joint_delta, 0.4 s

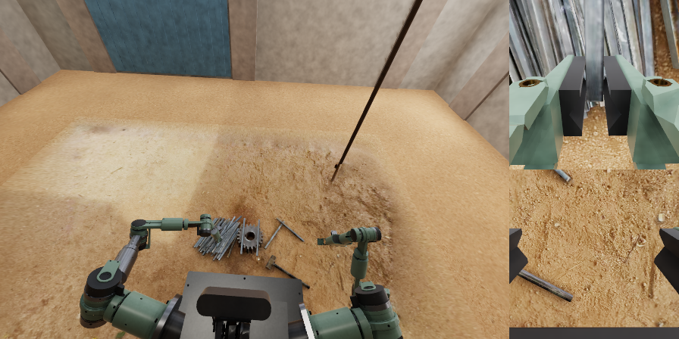R joints 116 -72 -66 -119 27 134 7, 407 -445 297, 28 1 -96, 1 -100 -1, 75. L joints 33 70 -11 -86 -57 72 -41, 469 209 110, 9 -5 -99, -62 -79 -1, 11. Camera -87 -33 1422, 67 2 -74, 6 -100 3

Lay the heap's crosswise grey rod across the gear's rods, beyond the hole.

L406587536706347449970489
